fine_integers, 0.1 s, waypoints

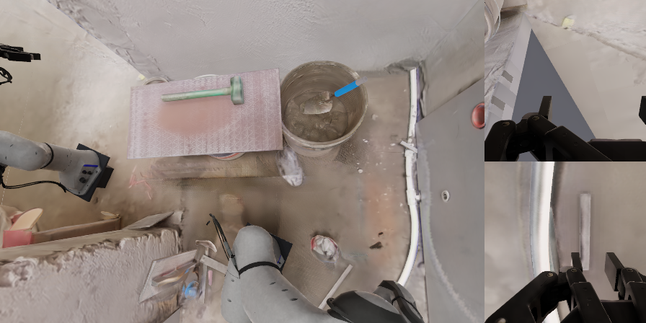R -29 -932 47, -1 0 -100, 35 94 -1, 31. L 349 532 501, 49 -1 -87, 0 100 -1, 88. Camera 225 -518 1149, 7 25 -97, 39 -90 -20
-2938,-93215,4690,-5573,-30842,91,3150,34908,53182,50138,0,26274,-191,8819

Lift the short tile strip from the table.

-2834,-93205,4678,-5559,-30903,-47,3103,34907,53180,50142,1,26275,-191,8815
